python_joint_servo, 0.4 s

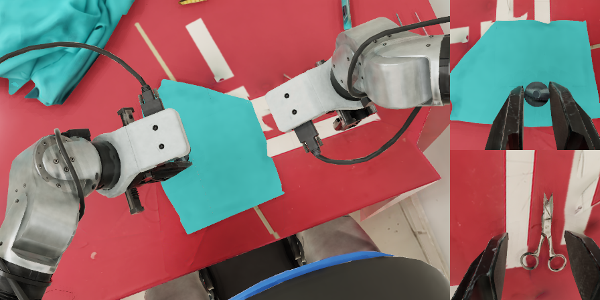R joints -60 -57 83 -13 20 47 42, 223 -157 31, -4 7 -100, 100 4 -4, 43. L joints -29 44 -37 -12 -5 31 -63, 226 36 63, -4 -67 -74, -100 3 2, 17. Camera 103 26 749, 16 -6 -99, -35 -94 0
right.servo_j([-1.048, -0.996, 1.449, -0.225, 0.344, 0.814, 0.736])
right.gripper.move(0.043)
left.servo_j([-0.511, 0.774, -0.646, -0.217, -0.089, 0.549, -1.091])
left.gripper.move(0.017)

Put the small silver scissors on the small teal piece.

right.servo_j([-1.058, -0.999, 1.444, -0.215, 0.333, 0.813, 0.733])
right.gripper.move(0.044)
left.servo_j([-0.519, 0.770, -0.654, -0.224, -0.077, 0.557, -1.088])
left.gripper.move(0.003)
